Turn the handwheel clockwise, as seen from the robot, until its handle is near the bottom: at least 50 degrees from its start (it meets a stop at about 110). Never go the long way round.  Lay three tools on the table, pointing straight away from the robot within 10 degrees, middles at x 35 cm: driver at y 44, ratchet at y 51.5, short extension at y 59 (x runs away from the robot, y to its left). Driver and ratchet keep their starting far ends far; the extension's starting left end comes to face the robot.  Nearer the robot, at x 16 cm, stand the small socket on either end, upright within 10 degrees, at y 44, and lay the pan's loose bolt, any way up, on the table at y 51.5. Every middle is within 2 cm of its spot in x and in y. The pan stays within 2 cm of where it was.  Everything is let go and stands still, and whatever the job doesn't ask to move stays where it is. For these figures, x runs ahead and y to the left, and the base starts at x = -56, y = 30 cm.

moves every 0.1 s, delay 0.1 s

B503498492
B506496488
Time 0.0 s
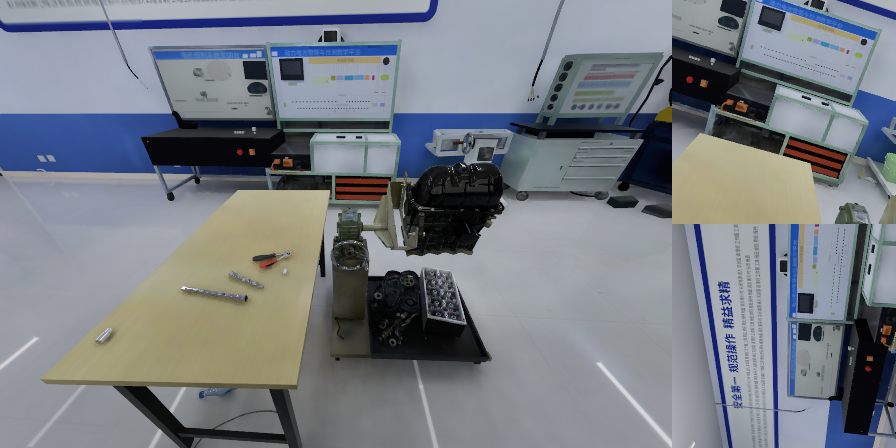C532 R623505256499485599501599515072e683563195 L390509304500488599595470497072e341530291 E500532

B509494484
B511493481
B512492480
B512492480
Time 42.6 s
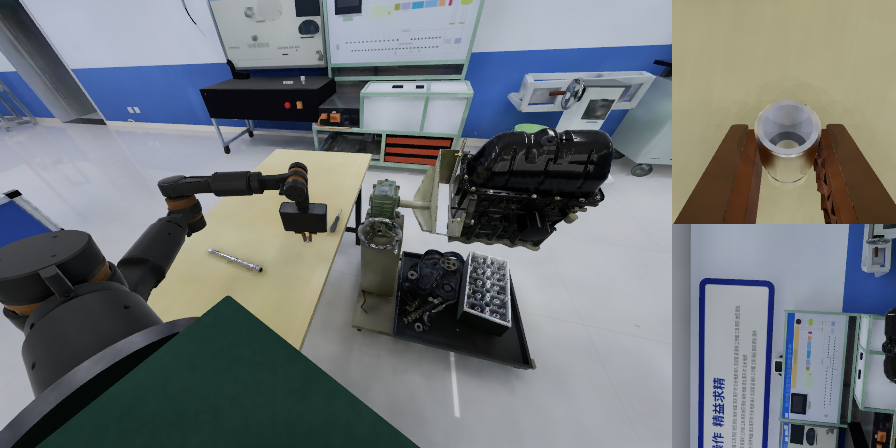C542 R613502180556485582509599512072e627560096 L467645391494599514600507495013e395578371 E535543

L504496495517497500500
L505496495517497500500
L506496495518497500500
L506495495518497500500
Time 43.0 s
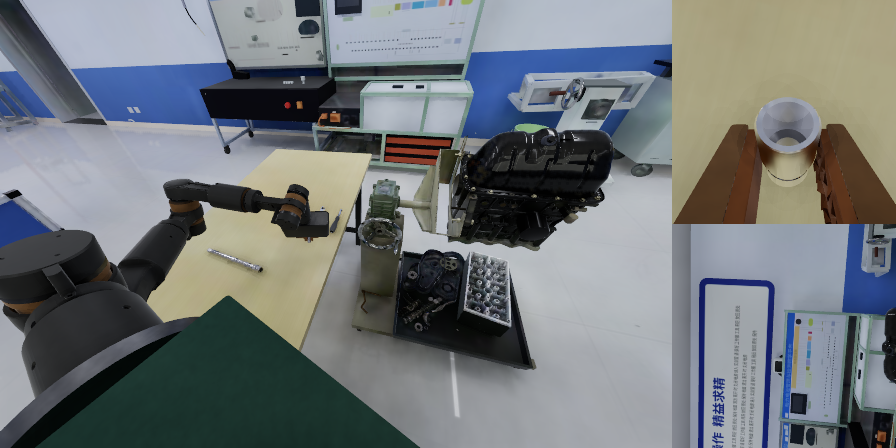C542 R613502180556485582509599512072e627560096 L468642390492591541600507503013e397581371 E535543

L506496495518497500500
L506496495517498500500
L506496494517498500500
L504499496510499500500
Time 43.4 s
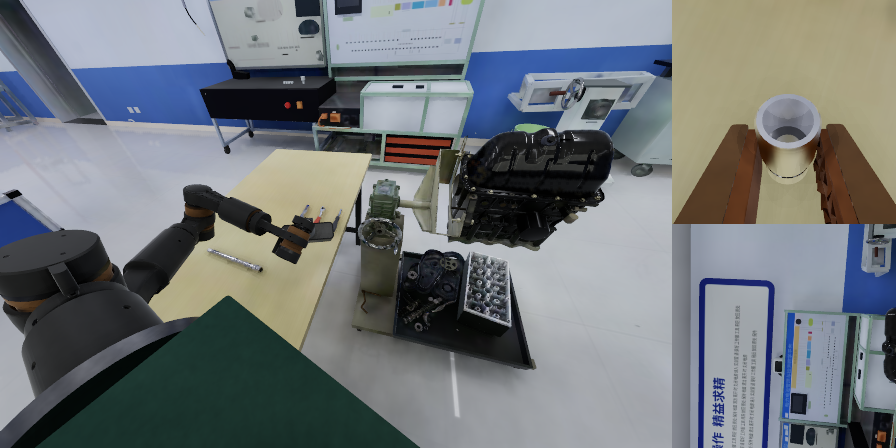C542 R613502180556485582509599512072e627560096 L470640389489576564599505511013e405585371 E535543

L502502498
hold
hold
L503510499504497501500e513508498
L511531493515494502500e539528491
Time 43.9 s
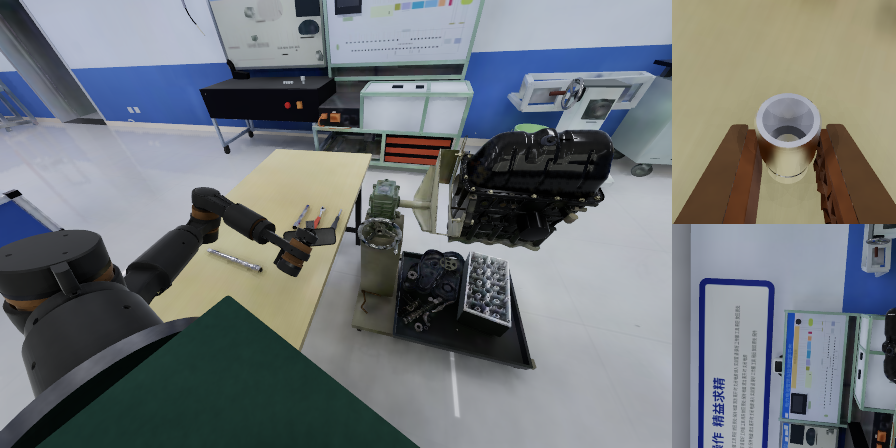C542 R613502180556485582509599512072e627560096 L471640388488571569599504512013e411589370 E535543

L521541483524496501500e554542481
L521532479519500499500e544535480
L511515486507502499500e518515490
L502503497
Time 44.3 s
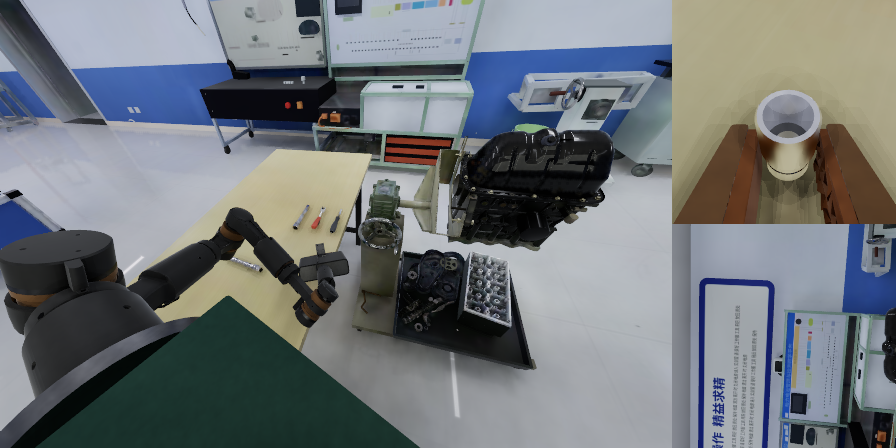C542 R613502180556485582509599512072e627560096 L478654382485552584599500517013e426601365 E535543

hold
hold
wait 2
L500499500500500500529
L500498500500500500529
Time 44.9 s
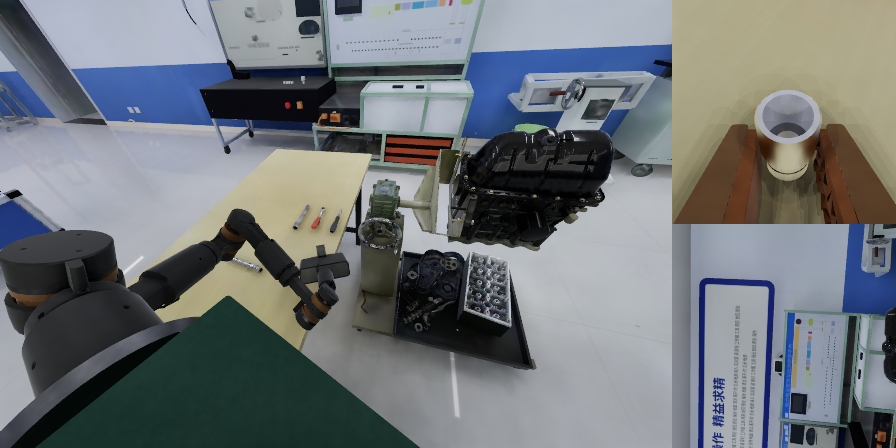C542 R613502180556485582509599512072e627560096 L478654381485551585599500517017e427602364 E535543

L501484495500500500520
L502469490500500500509
L504475490494503497500
L505486491488505495500
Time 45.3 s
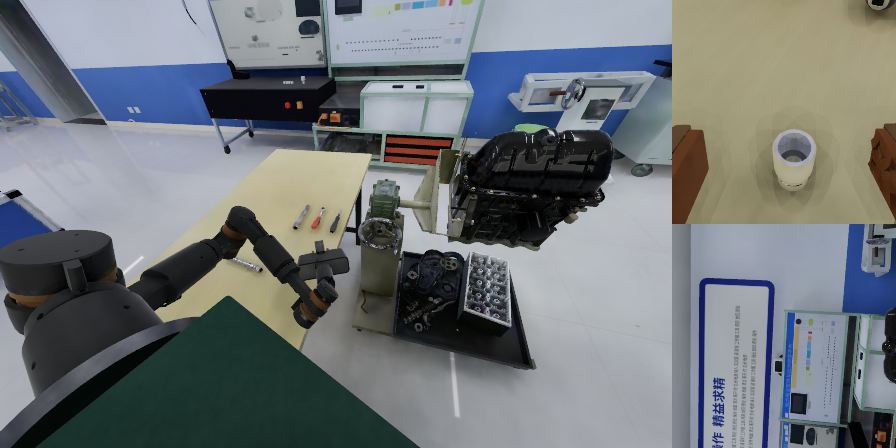C542 R613502180556485582509599512072e627560096 L478646379487552584599500516041e427600365 E535543

L503488492487505495500
L504488491486506494500
L504487491486506494500
L503487492487506494500
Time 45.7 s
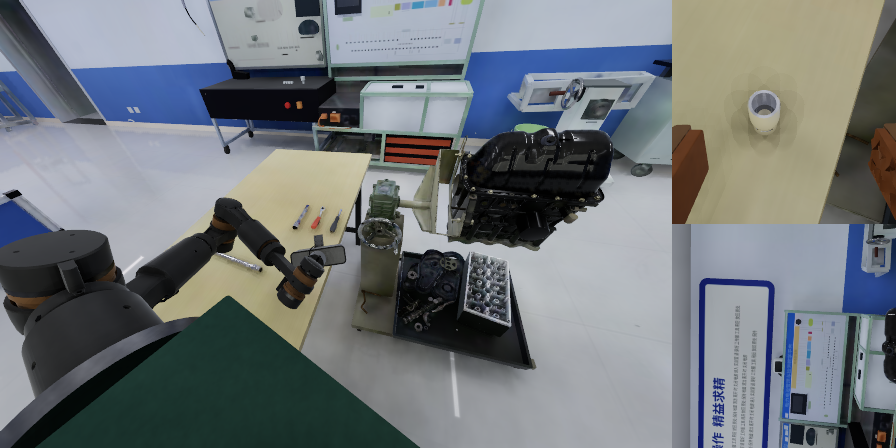C542 R613502180556485582509599512072e627560096 L480641374498570572600494508041e419594368 E535543

L504487492487506494500
L503487492486505494500
L503487492486505494500
L503487493487506495500
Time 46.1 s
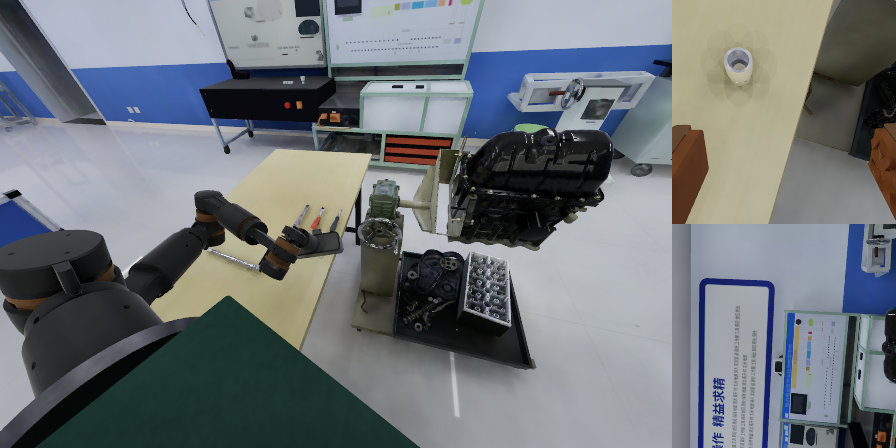C542 R613502180556485582509599512072e627560096 L482636370511583554599486501041e410589370 E535543

L502492497493503497500
L500497501
hold
hold
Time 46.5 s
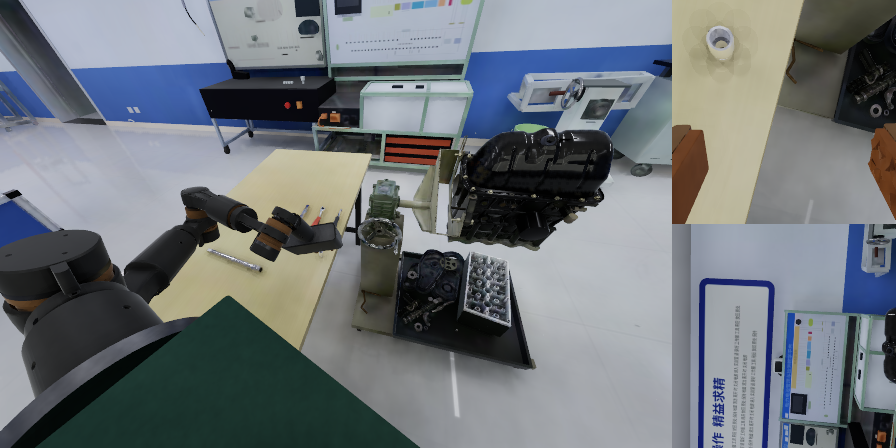C542 R613502180556485582509599512072e627560096 L483634369517587546598482498041e404586371 E535543

B505500497
B510500493
B515500491
B518500489
B520500488
B520500488
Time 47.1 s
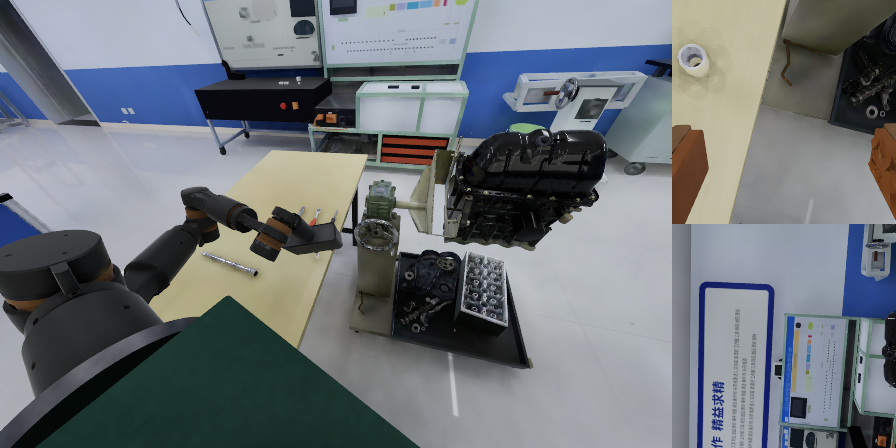C541 R614499183555485582509599512072e629557100 L484631372516587546598482498041e405584374 E535543

B520500488
B520500488
B519500487
B519499487
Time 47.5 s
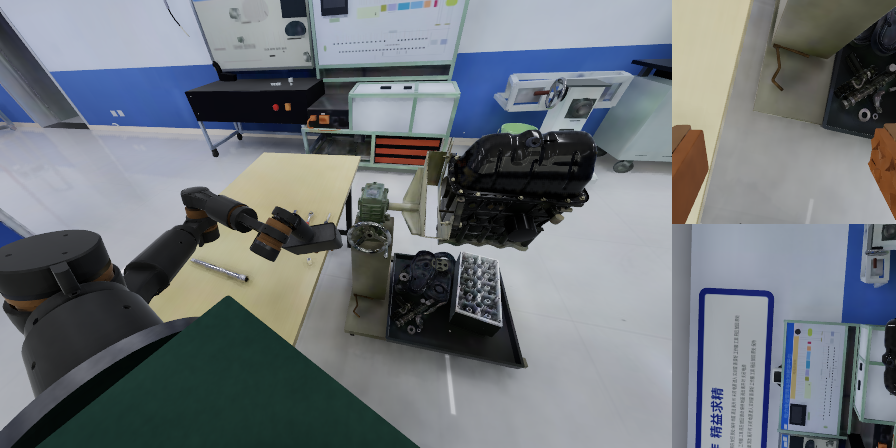C542 R614502180556485582509599512072e629559096 L484633369517587546598482498041e405586371 E535543

B519499487
B520499488
B520500488
B520500488
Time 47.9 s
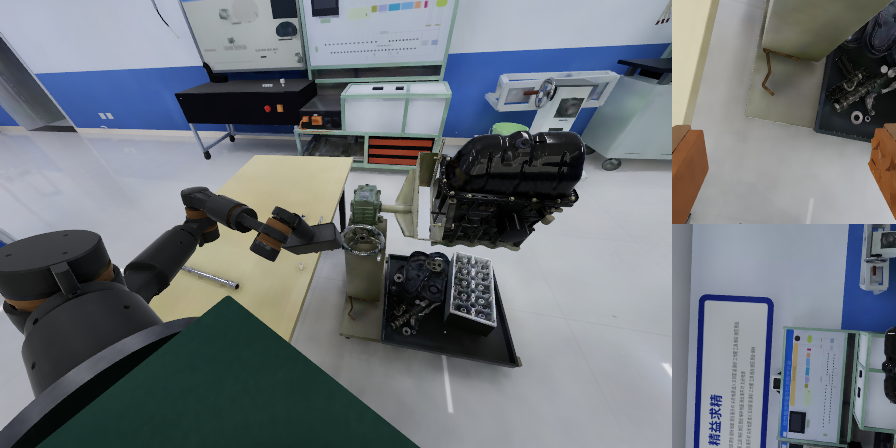C541 R613499182556485582509599512072e627557098 L483631371517587546598482498041e405583373 E535543

B520500487
B519500487
B519500488
B519500488
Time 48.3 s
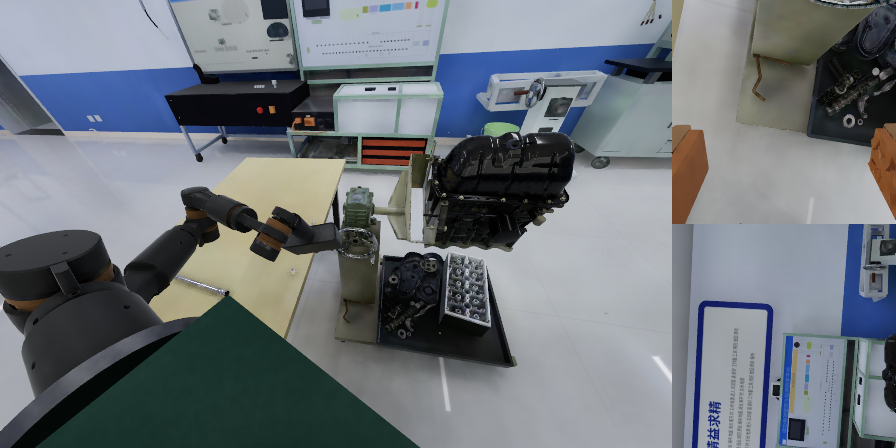C543 R613502183555485583509599512072e629560099 L480634370516587546598482499041e401586370 E535543

B520499488
B520499487
B520499487
B520500487
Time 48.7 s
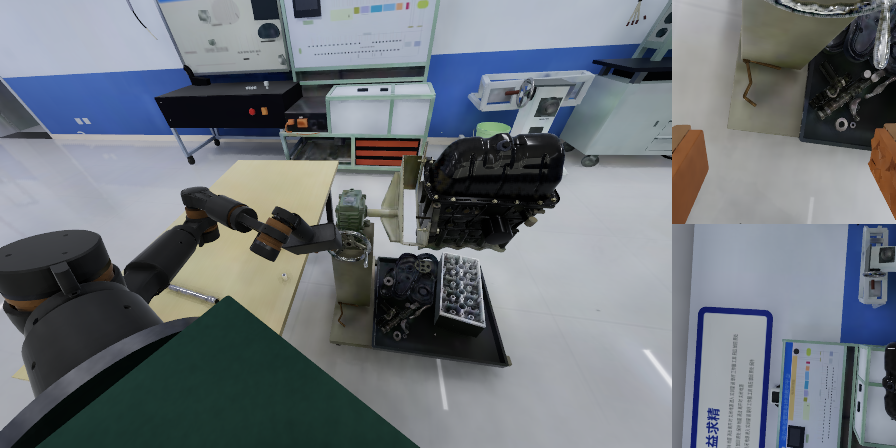C542 R608502182556485582509599512072e623560099 L478634371517587546598482498041e399586373 E535543

B519500488
B519500488
B519500488
B520500488
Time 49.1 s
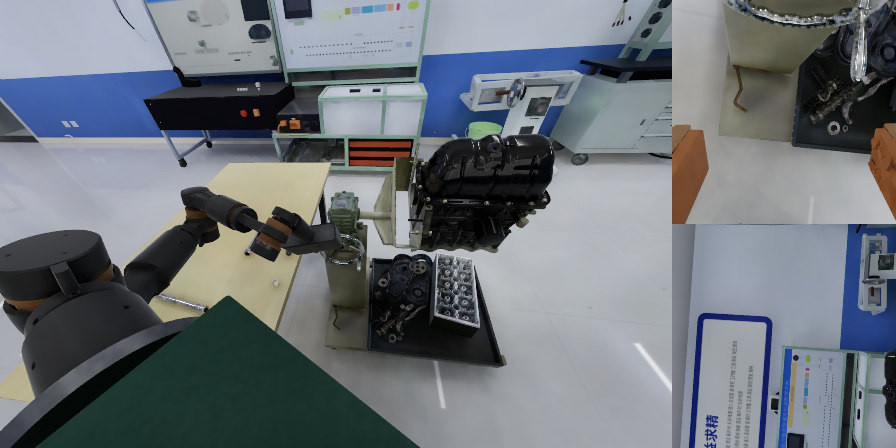C542 R614506180556485582509599511072e629564096 L485638369517587546598482498041e406590371 E535543

B520500487
B520500487
B520500487
B520500488
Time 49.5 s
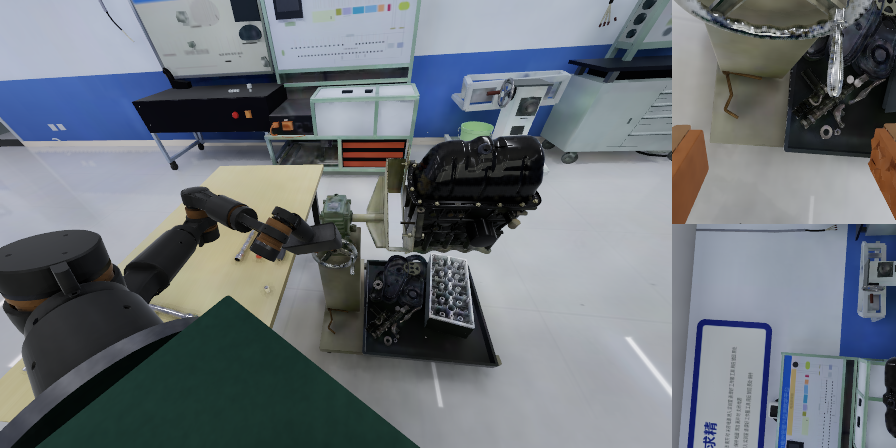C541 R614501183555485582509599512072e629559099 L484633371516587546598482498041e405585373 E535543

B519500488
B519499488
B519499488
B520499488
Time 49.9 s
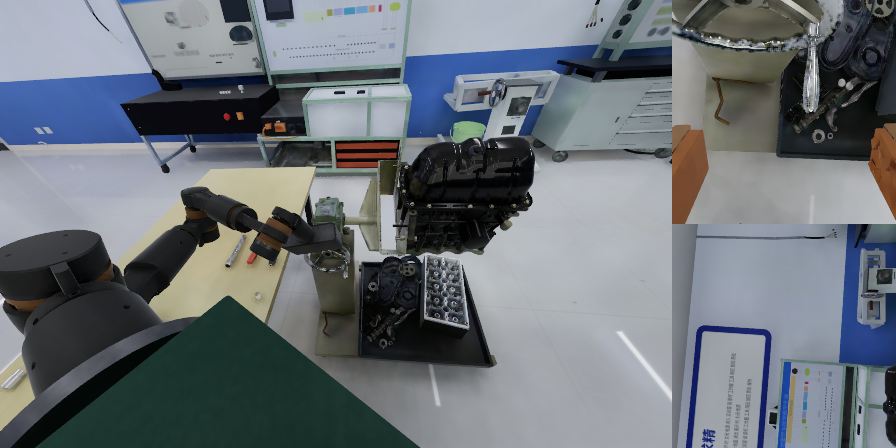C542 R613498180557485581509599511072e626556096 L486630371517587546598482497041e407583374 E535543

B520500487
B520500487
B520500487
B519500488
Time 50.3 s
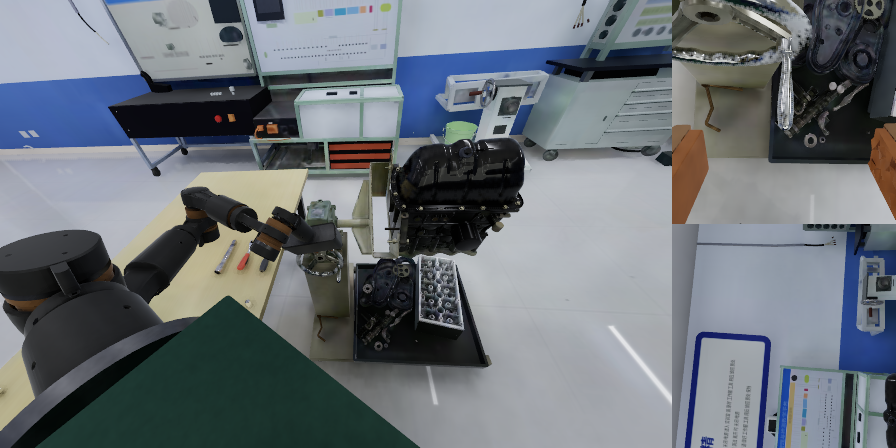C541 R610501180557485581509599511072e624559096 L483633371517587546598482496041e405586374 E535543

B519500488
B519500488
B515500491
B510500494
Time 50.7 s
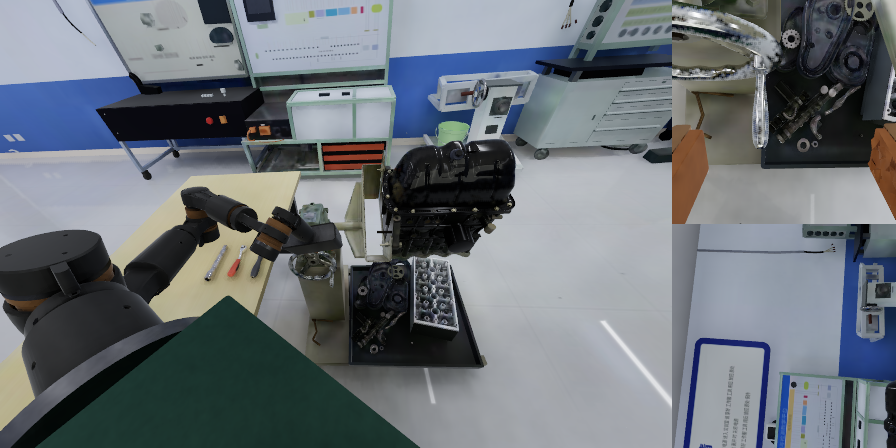C541 R613500182556485582509599512072e627558098 L483631371517587546598482498041e404584373 E535543

B505500497
hold
hold
hold
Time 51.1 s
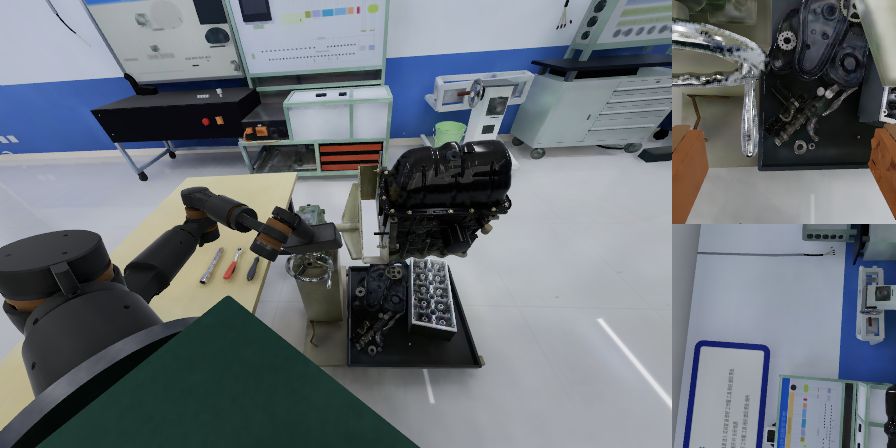C541 R612500182555485582509599512072e627558098 L482631371516587546598482498041e403585372 E535543

L501502501500500499500e499502499
L503510503500498496500e493507497
L504521505500496494500e487513493
L503530506499496492500e481518490
L501536507499496491500e474520486
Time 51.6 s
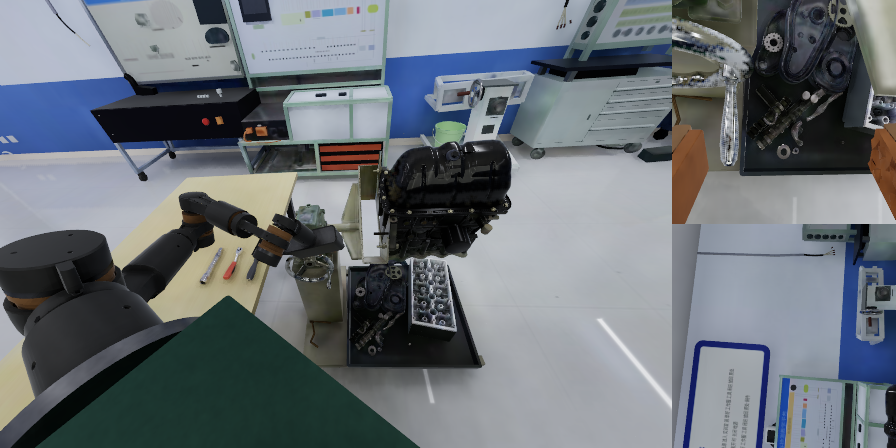C541 R612500182555485582509599512072e627558098 L485637372522585547597474501041e399588370 E535543

L498541506500496491500e472520483
L495544501501498491500e470519481
L490544497501500493500e468517480
L488542491500502494500e469514479
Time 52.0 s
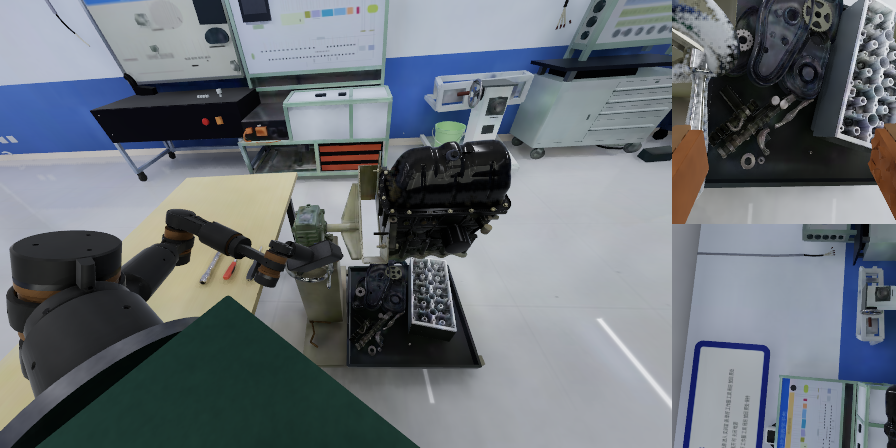C541 R612500182555485582509599512072e627558098 L485653374533581549591460504041e388596363 E535543

L486538487500504495500e471509481
L485533486499504497500e476506484
L487525487499503499500e483504488
L492515491e490502493
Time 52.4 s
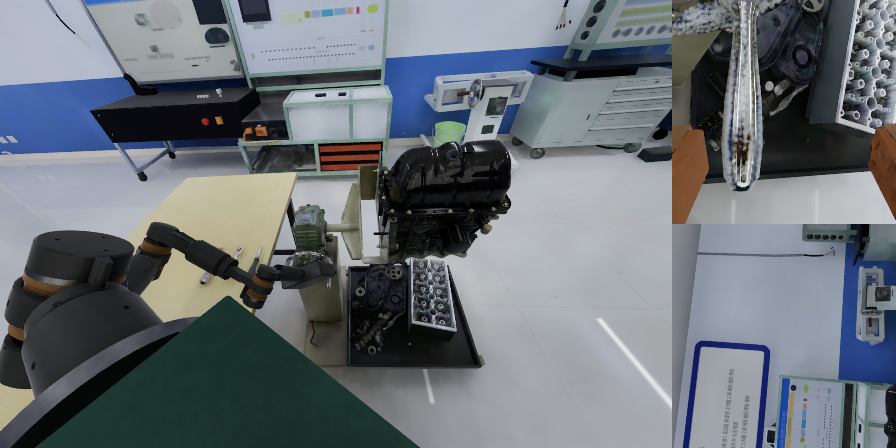C541 R612500182555485582509599512072e627557098 L481668369542578547588453500041e377600356 E535543

L497506496e496501497
hold
hold
hold
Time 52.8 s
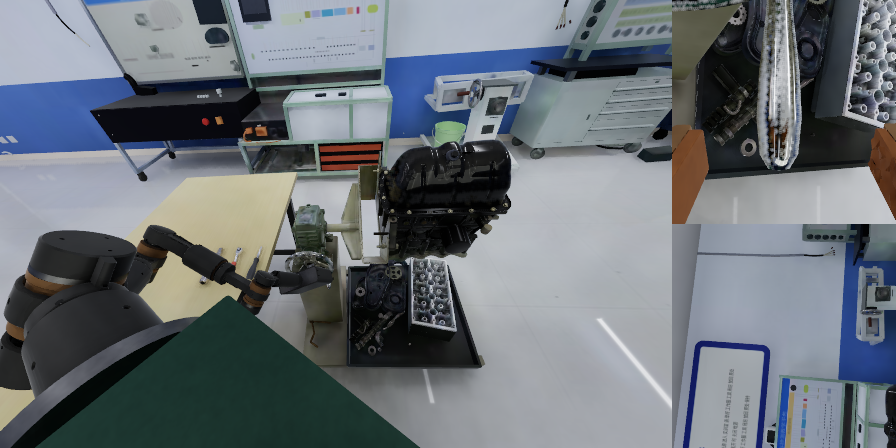C541 R612500182555485582509599512072e627557098 L479671368542578546588453499041e375601354 E535543

hold
L501505502500501499495
L503510505500501499495
L504512505500500500489
L503508504500500500490
L504508504500500500495
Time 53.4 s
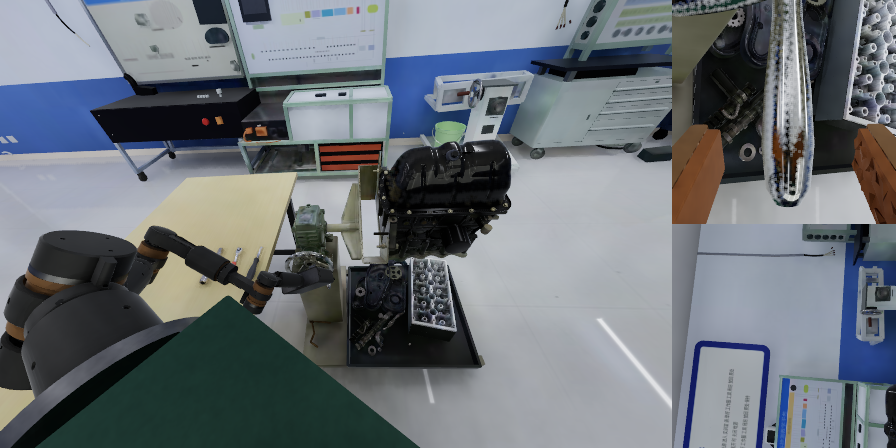C541 R612500182555485582509599512072e627557098 L480674370543578546588452498032e376601354 E535543

L505510506
L506510506
L504506504
L498507502500500501500
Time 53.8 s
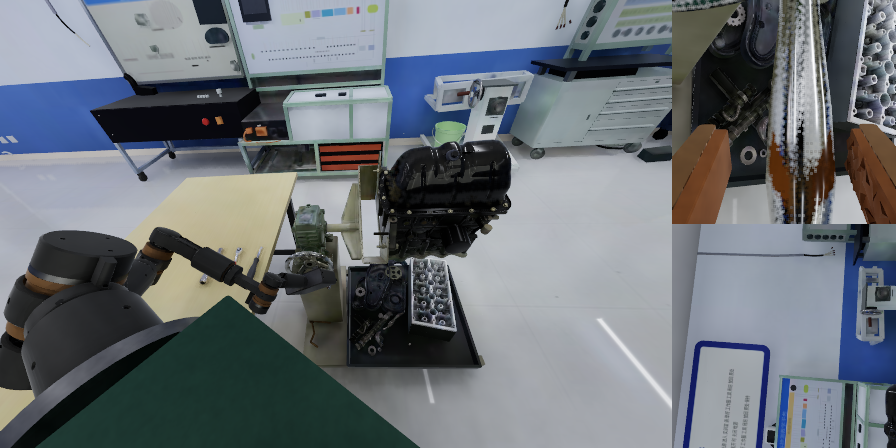C541 R612500182555485582509599512072e627557098 L482679372543578546588453499029e378603354 E535543

L494510501500500503500
L495508500
L495508501500500503500
L493511501500500505500
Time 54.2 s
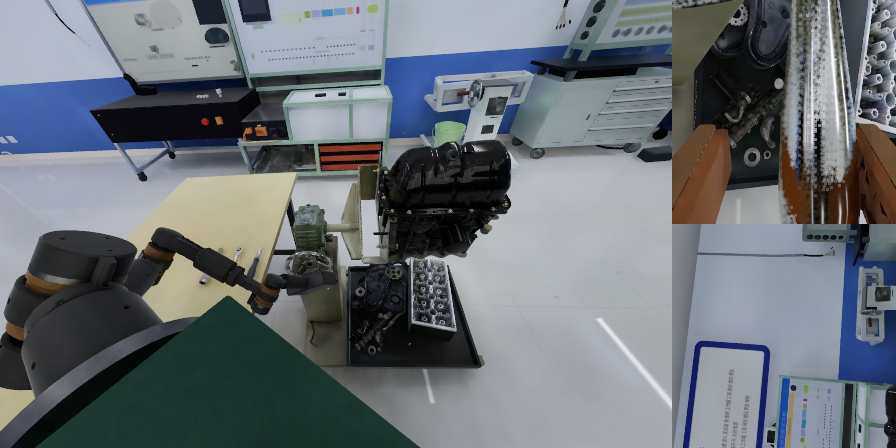C541 R612500182556485582509599512072e627557098 L482681372542579546589454498029e379603355 E535543

L493513500500500506500
L495509500500500505500
L495508501500500505500
L492511501500500506500
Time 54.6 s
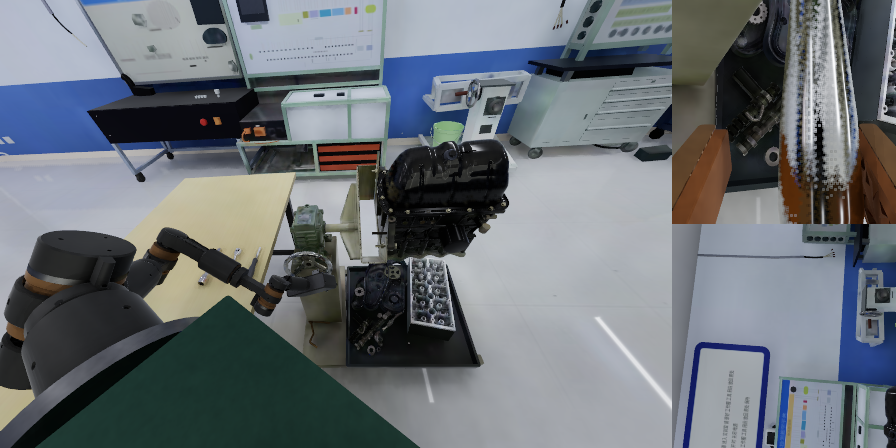C541 R612500182555485582509599512072e627557098 L479685372536582546592461498029e381604355 E535543

L491512501500500507500
L494508500500500505500
L494507500500499504500
L490510501500499506500
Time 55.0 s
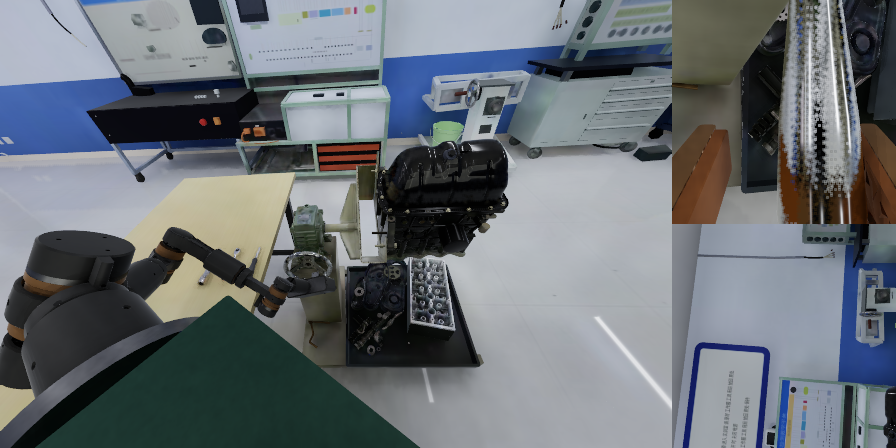C541 R612500182555485582509599512072e627557098 L477690372529584546595469498029e384605356 E535543

L489510501500500507500
L492506501500500504500
L491505501500500504500
L487507501500500507500
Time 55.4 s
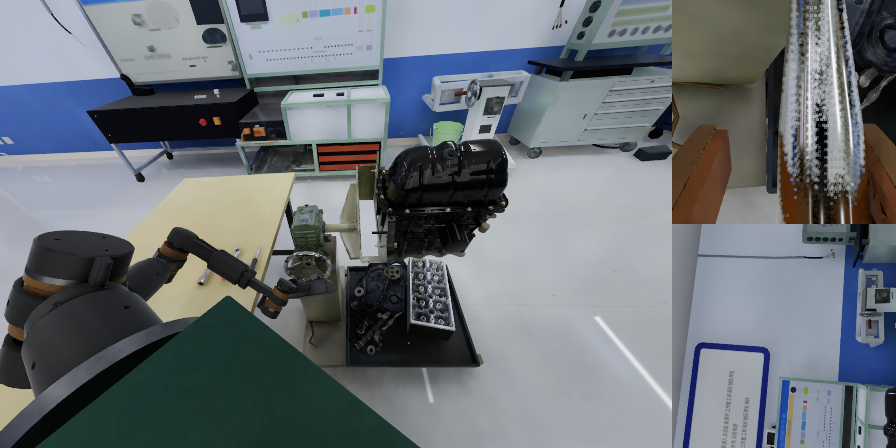C541 R612500182556485582509599512072e627557098 L474693373522586546597477497029e386606357 E535543

L486508501501500507500
L491505501501499504500
L490504501500499505500
L486504501500500507500
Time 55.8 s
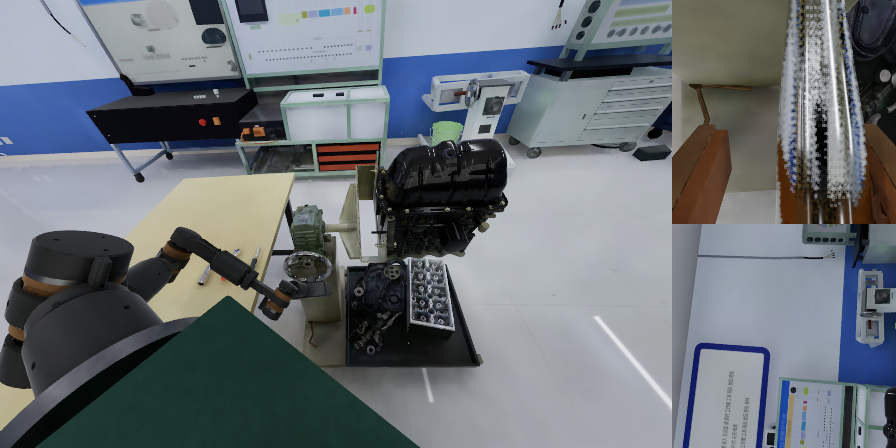C541 R612500182555485582509599512072e627557098 L469696373514588546599485497029e388606357 E535543

L485504501500500507500
L490503501500499504500
L490501501500499504500
L485501501500500506500
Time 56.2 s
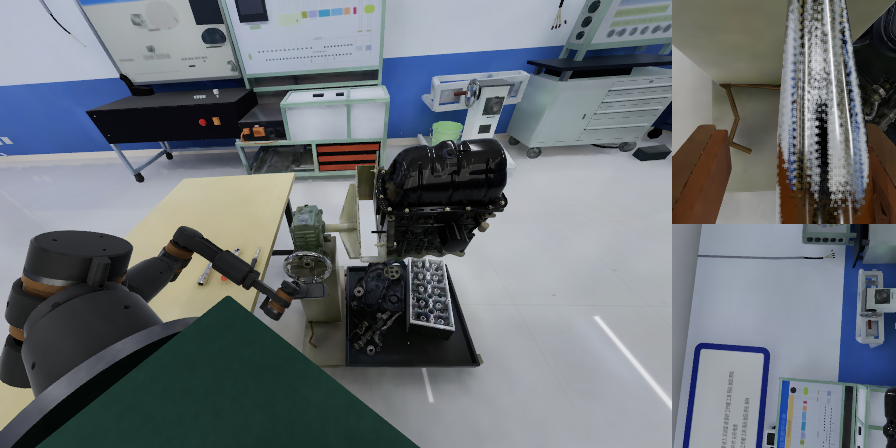C541 R612500182556485582509599512072e627557098 L464698373507589546600494497029e389606358 E535543

L484501501500500507500
L489501501500499505500
L501500501
L509500500
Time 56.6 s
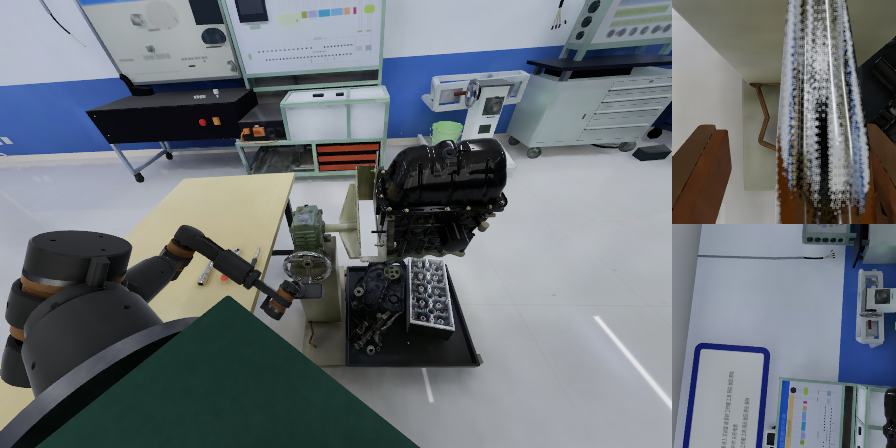C541 R612500182555485582509599512072e627557098 L460698374499589546600502497029e390606358 E535543

L506482490
L502463480
L502457477
L502457478
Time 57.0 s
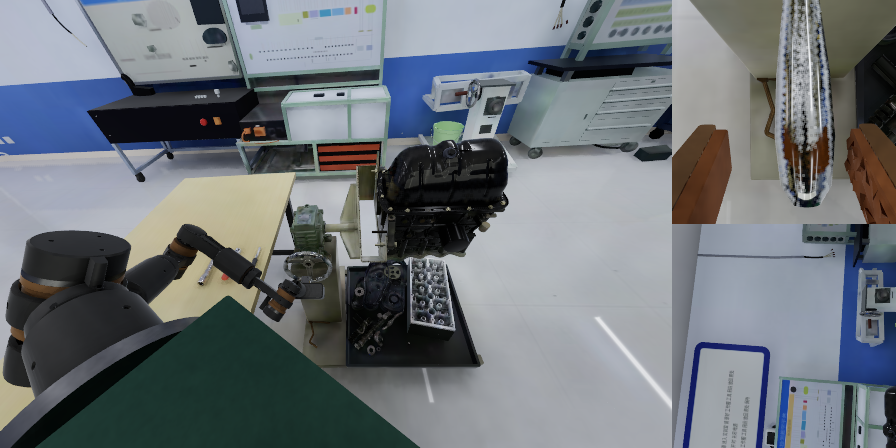C541 R612500182555485582509599512072e627557098 L460689368497589546600504498029e392605359 E535543

L502476487
L501495497
hold
hold
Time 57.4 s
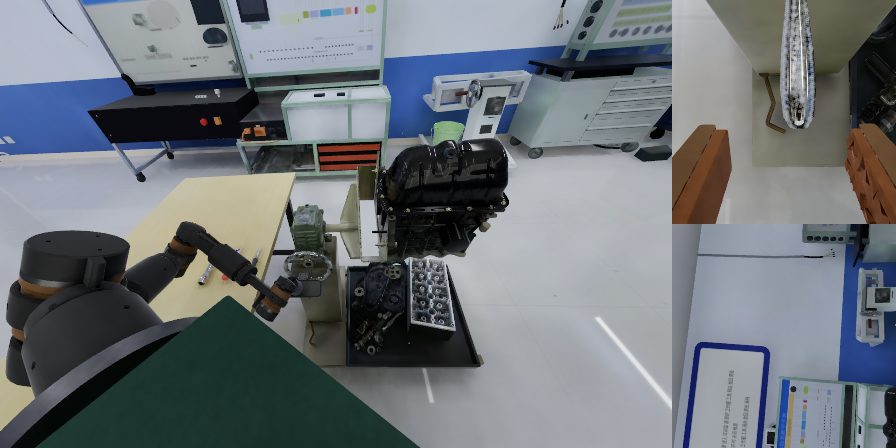C541 R612500182555485582509599512072e627557098 L461680364498589546600504498029e392603360 E535543

L500478500500500500495
L500455500500500500495
L508453507501509498494
L515458514502517497495
L514459516502517498500
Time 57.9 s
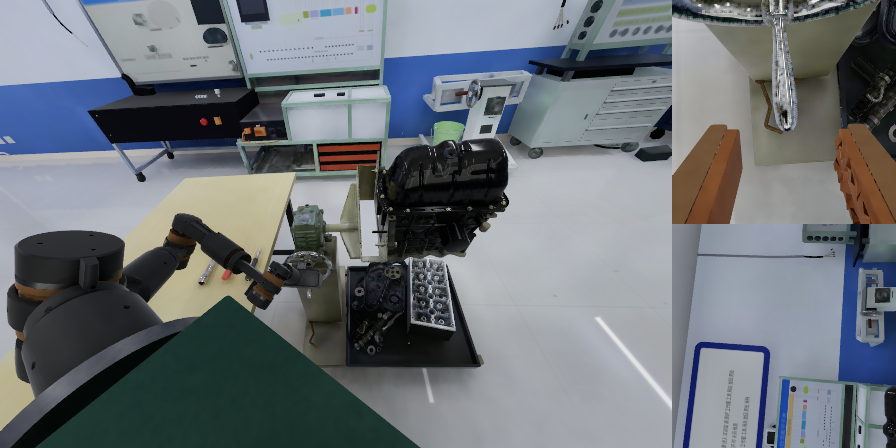C541 R612500182555485582509599512072e627557098 L463664365503588547599503488023e390597363 E535543

L515459516502518497500
L520460523503517497500
L524462529503515498500
L527462531502514498500
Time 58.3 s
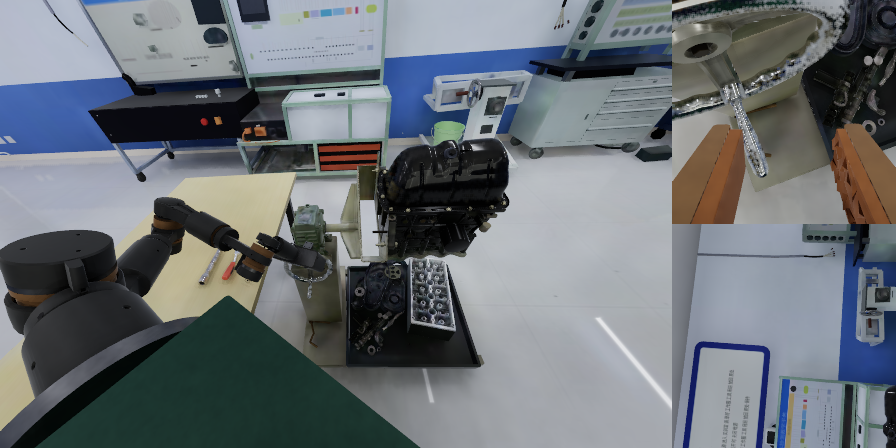C541 R612500182555485582509599512072e627557098 L471647373519587546592500461022e385586367 E535543

L527462530502514498500
L527462530502515498500
L528461531502515497500
L528461531502515497500
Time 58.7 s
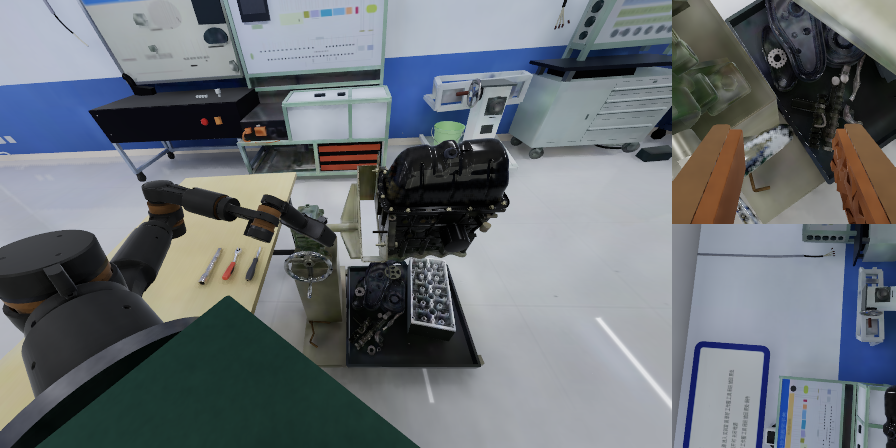C541 R612500182555485582509599512072e627558098 L484632386532585541580499440022e385576370 E535543

L527461530502515498500
L527461530502515498500
L528462529502515498500
L528462529502515498500
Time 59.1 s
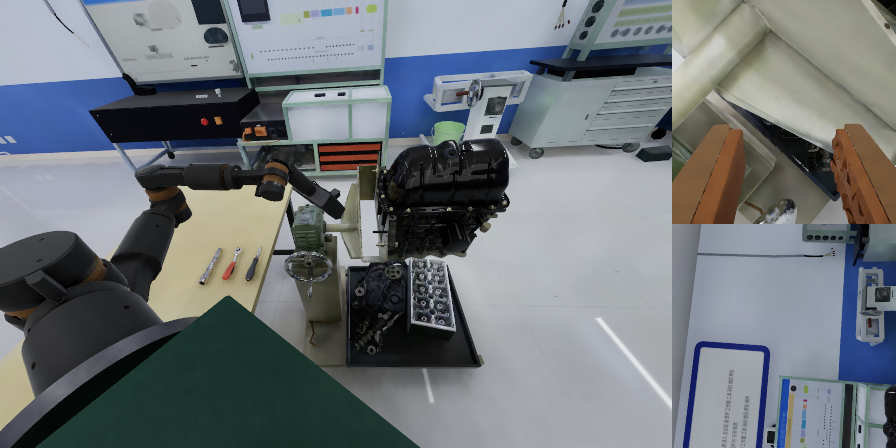C541 R612500182555485582509599512072e627558098 L495616399543584534564498423022e388567372 E535543

L528461529502515497500
L527462528502515497500
L527463529501515498500
L528462529501515498500
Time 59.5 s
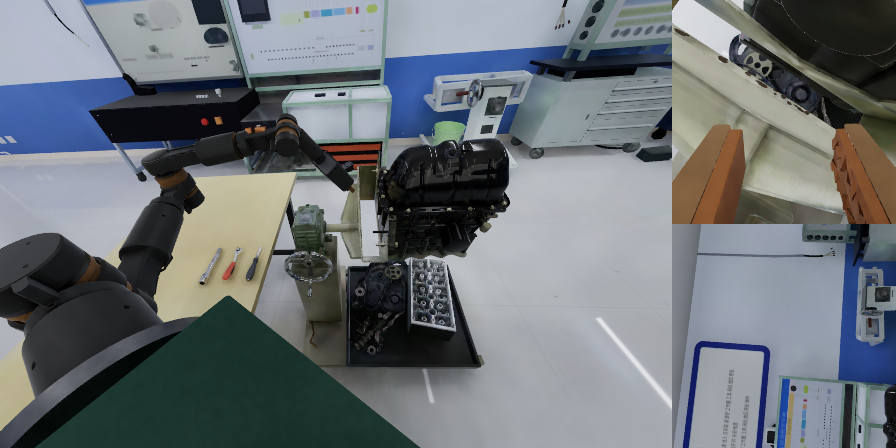C541 R612500182555485582509599512072e627558098 L507600411553581524543499410022e396559375 E535543

L529462528502515498500
L530462527502515498500
L529462527501515497500
L517478515501508498500
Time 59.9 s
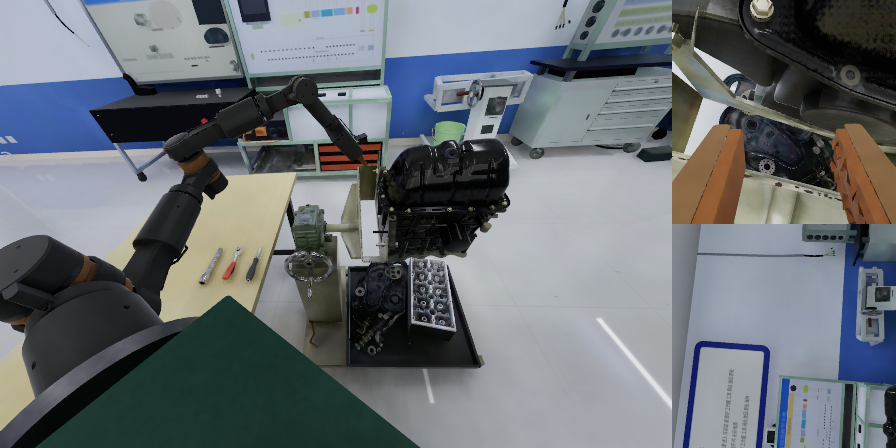C541 R612500182555485582509599512072e627558098 L519585424559580512520500402022e412552377 E535543

L506494501
hold
hold
hold
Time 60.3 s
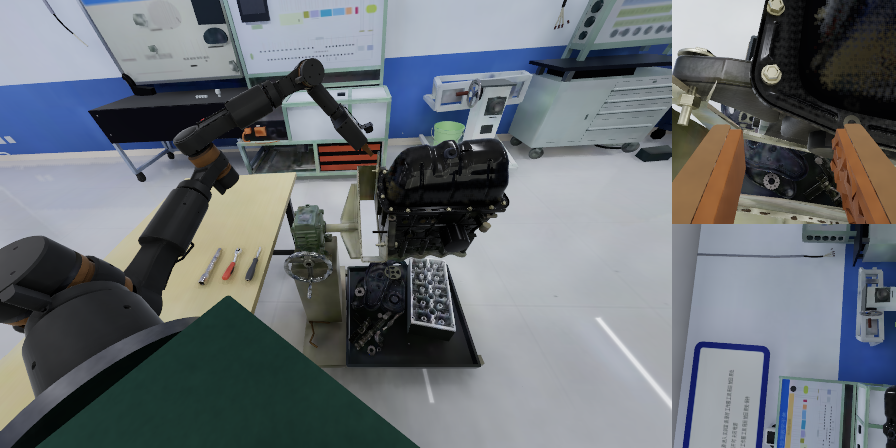C541 R612500182555485582509599512072e627558098 L523580426561578510516501401022e420549377 E535543

L515517503499500500500e514501499
L540547511e539505497
L541551512e543507495
L518525505e522504497
L504505500
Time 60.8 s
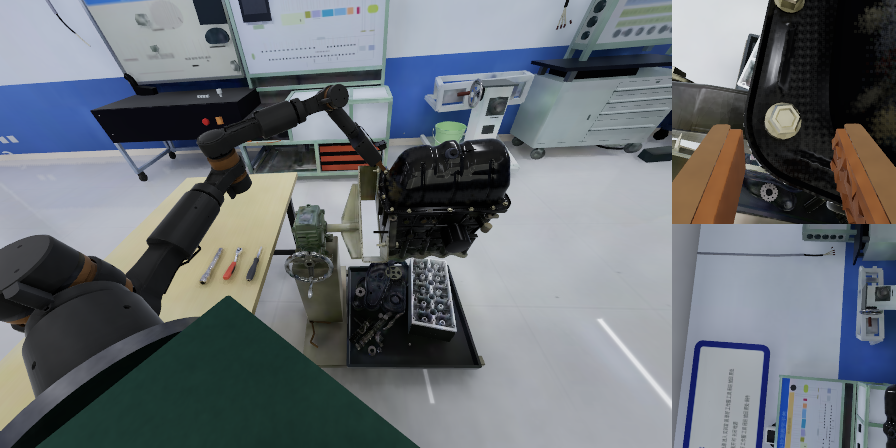C541 R612500182556485582509599511072e627558098 L535596429561579509516499401022e430551376 E535543

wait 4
L501501500
L501502500
L501503500
L501502500
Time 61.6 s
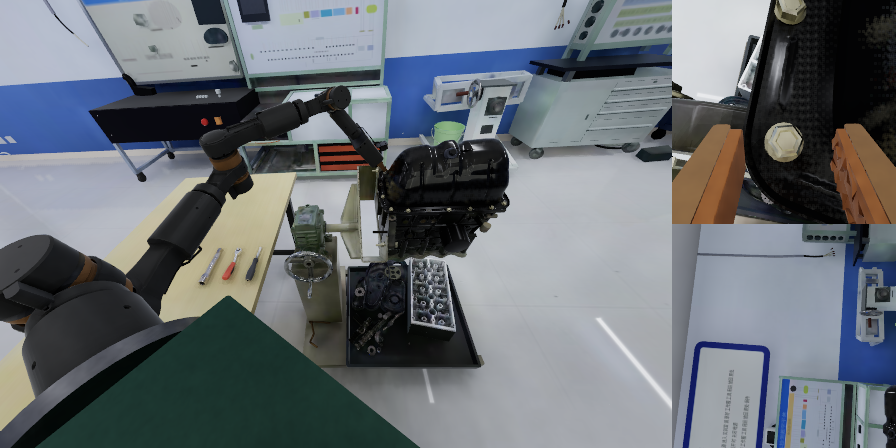C541 R612500182555485582509599512072e627558098 L535596430561579510516500401022e432551376 E535543

L501502501
L502502501
L502502500
L501502500
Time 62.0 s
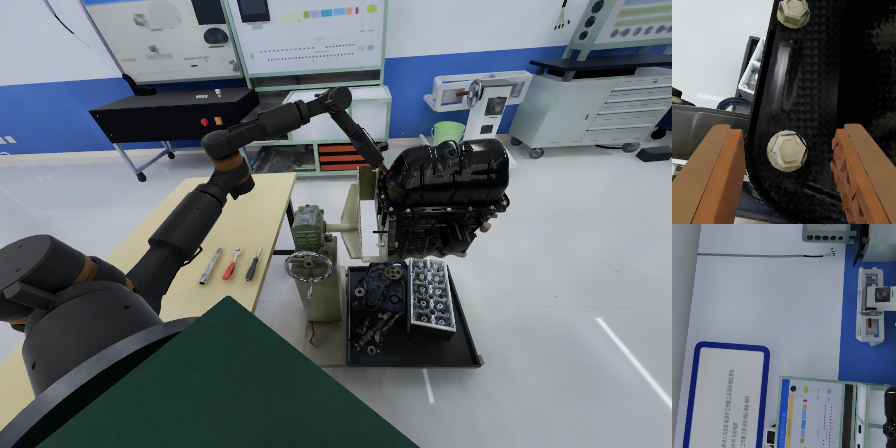C541 R612500182555485582509599512072e627558098 L536597430561579510516500401022e432552376 E535543

L501502500
L501502500
L501502500
L501502500
